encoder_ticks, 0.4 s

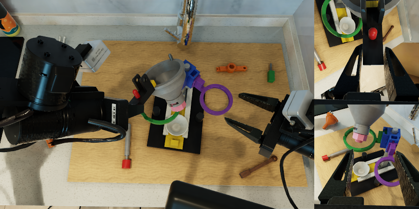R joints 30 89 -68 -14 39 -30, 382 -42 272, 28 92 -26, 96 -29 2, 50. L joints -44 73 -79 30 7 -33, 324 141 297, 49 -55 -68, -13 -82 56, 23. Camera 194 62 706, 34 10 -93, 27 -96 0
2387,3066,1273,1888,2487,1708,50,1546,2874,1152,2395,2128,1678,23

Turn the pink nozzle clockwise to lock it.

2387,3066,1273,1889,2487,1707,50,1404,2832,1274,2296,2389,1943,8
